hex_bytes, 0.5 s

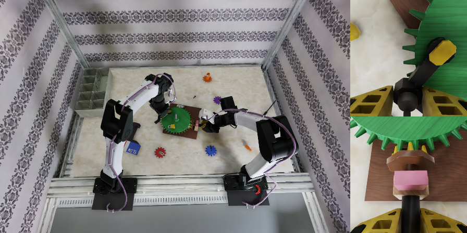R 138 905 464, -69 71 14, 21 2 98, 15. L -86 869 526, -1 100 2, 69 2 -73, 26. Camera 957, -1 87 50, 100 1 0

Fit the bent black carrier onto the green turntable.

800800800800800800F367C88927F77F37EC4A7D90
